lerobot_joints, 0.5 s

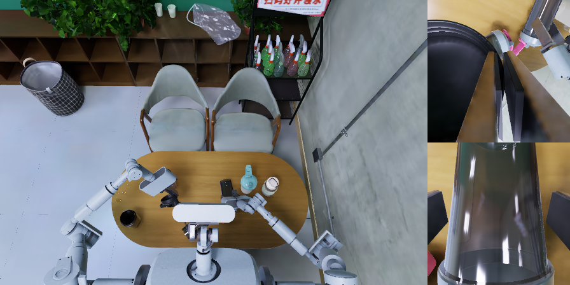R joints -29 73 42 -91 15 61 42, 460 -115 63, 42 24 -88, 15 -97 -20, 88. L joints 0 66 -38 -92 -77 85 -75, 422 174 264, -17 -52 -83, 44 -80 41, 4. Camera 65 -22 1526, 46 0 -89, 1 -100 0
{"right_j1.pos": -29.1, "right_j2.pos": 72.6, "right_j3.pos": 42.5, "right_j4.pos": -90.5, "right_j5.pos": 14.5, "right_j6.pos": 60.6, "right_j7.pos": 41.6, "right_grip.pos": 100, "left_j1.pos": -0.3, "left_j2.pos": 66.3, "left_j3.pos": -38.3, "left_j4.pos": -92.3, "left_j5.pos": -76.5, "left_j6.pos": 85.4, "left_j7.pos": -74.8, "left_grip.pos": 5}

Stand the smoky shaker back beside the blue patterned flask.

{"right_j1.pos": -28.7, "right_j2.pos": 74.2, "right_j3.pos": 42.4, "right_j4.pos": -86.3, "right_j5.pos": 14.0, "right_j6.pos": 58.0, "right_j7.pos": 40.7, "right_grip.pos": 100, "left_j1.pos": -0.3, "left_j2.pos": 66.3, "left_j3.pos": -38.3, "left_j4.pos": -92.3, "left_j5.pos": -76.5, "left_j6.pos": 85.4, "left_j7.pos": -74.8, "left_grip.pos": 0}
